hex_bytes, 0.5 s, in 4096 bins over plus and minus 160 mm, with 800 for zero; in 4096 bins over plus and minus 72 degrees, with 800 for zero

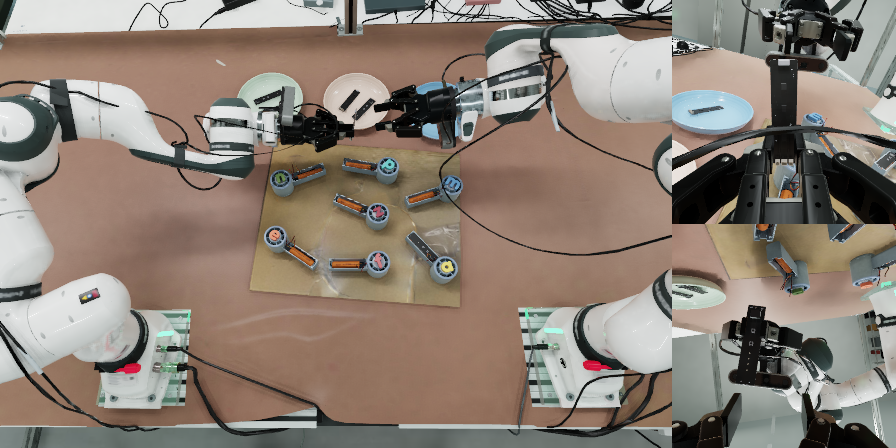R 78 802 550, -98 21 -5, 2 -15 -99, 54. L 10 878 563, 100 5 0, 1 -25 -97, 20. Camera 1037, -3 94 34, 100 3 0

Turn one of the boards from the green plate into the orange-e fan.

7FB80A7FD7FE7FF8056487FD80E80F80181A810FFF
